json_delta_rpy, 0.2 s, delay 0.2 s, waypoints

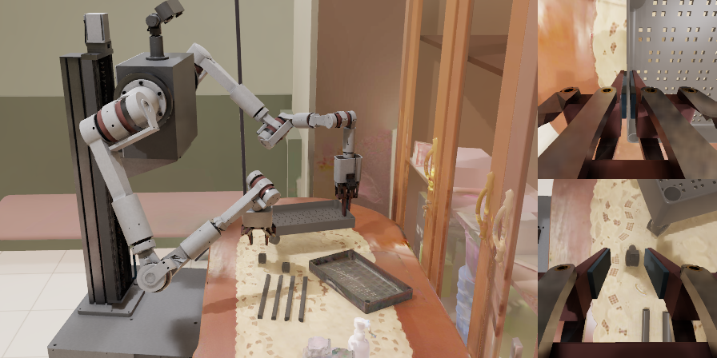R 318 -141 89, -3 55 -83, 100 5 -1, 38. L 582 77 105, 0 0 -100, -94 -34 0, 3. Camera 510 -1778 889, -9 93 -34, 100 10 0

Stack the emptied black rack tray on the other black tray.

{"right": {"position": {"x": 6.6, "y": 55.9, "z": 64.6}, "rotation": {"roll": -16.7, "pitch": -3.4, "yaw": 9.3}, "grip": 0.43}, "left": {"position": {"x": 0.0, "y": -3.8, "z": 3.7}, "rotation": {"roll": -0.3, "pitch": -0.1, "yaw": -0.4}, "grip": 0.00}}
